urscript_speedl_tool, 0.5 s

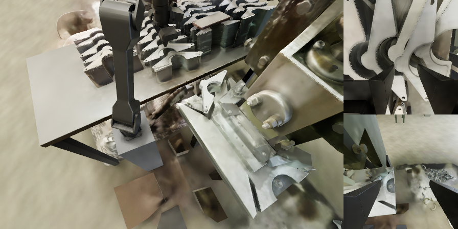R 346 259 -108, 69 66 30, 39 0 -92, 86. L -31 420 555, 4 100 -4, 36 -5 -93, 41. Camera 527, 1 90 44, 100 -1 0

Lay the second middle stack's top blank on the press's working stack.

speedl(in_tool([0.000, 0.000, 0.000, 0.00, 0.00, 0.00]), a=5) # right
rq_move(0) # right
speedl(in_tool([0.004, 0.000, 0.035, -0.01, -0.04, 0.02]), a=5) # left
rq_move(139) # left
